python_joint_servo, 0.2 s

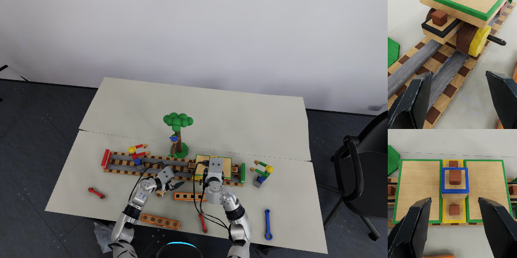R joints -66 -26 15 3 103 61 -85, 395 -85 134, 74 -2 -68, -2 -100 0, 45. L joints -47 36 -21 16 -24 29 -40, 377 55 55, 48 -74 -46, -83 -56 2, 52. Camera 49 -21 1073, 49 3 -87, 9 -100 1
right.servo_j([-1.159, -0.447, 0.267, 0.051, 1.790, 1.065, -1.484])
right.gripper.move(0.045)
left.servo_j([-0.829, 0.632, -0.369, 0.273, -0.416, 0.511, -0.692])
left.gripper.move(0.052)

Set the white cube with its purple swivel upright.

left.servo_j([-0.806, 0.724, -0.315, -0.046, -0.512, 0.968, -0.534])
left.gripper.move(0.051)
